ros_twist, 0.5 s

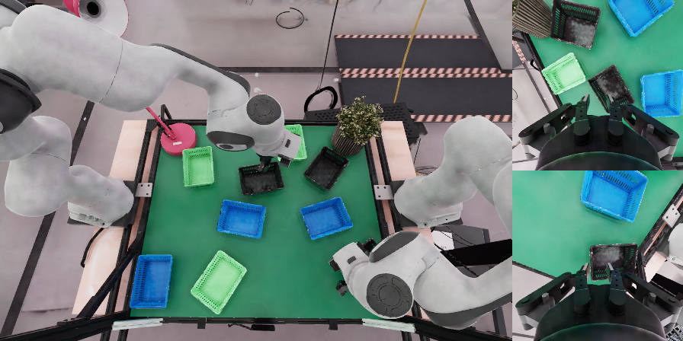R -241 -261 128, 12 -17 -98, 52 -83 21, 36. L 109 -16 179, 14 -6 -99, -92 36 -16, 36. Camera -256 13 922, 40 1 -92, 0 -100 -1

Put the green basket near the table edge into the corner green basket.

right_twist: {linear: {x: -0.003, y: 0.001, z: -0.004}, angular: {x: 0.00, y: 0.00, z: 0.00}}
right_gripper: {position: 0.036}
left_twist: {linear: {x: 0.057, y: -0.110, z: -0.076}, angular: {x: -0.01, y: -0.07, z: 0.58}}
left_gripper: {position: 0.036}
